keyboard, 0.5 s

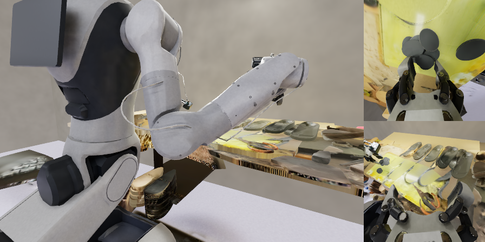R 292 42 718, 17 30 94, 98 5 -19, 126. L -32 211 1099, 31 95 10, -29 19 -94, 48. Camera 235, 0 17 99, 100 1 0

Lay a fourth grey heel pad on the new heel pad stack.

L> a1 r5 s1 x20
